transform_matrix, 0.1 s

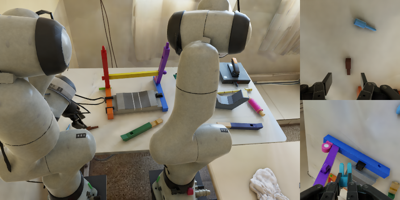R 538 -318 159, 13 62 -77, -84 -34 -42, 14. L 319 183 70, 9 -37 -93, 97 24 0, 58. Camera -317 -1 922, 66 -13 -74, -12 -99 7
right matrix: 0.530 -0.838 0.133 0.538 -0.701 -0.344 0.624 -0.318 -0.477 -0.424 -0.770 0.159; gripper: 0.014
left matrix: -0.223 0.971 0.091 0.319 0.898 0.240 -0.369 0.183 -0.380 -0.001 -0.925 0.070; gripper: 0.058

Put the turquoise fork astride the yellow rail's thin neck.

right matrix: 0.350 -0.936 0.039 0.560 -0.659 -0.216 0.721 -0.309 -0.666 -0.278 -0.692 0.169; gripper: 0.000
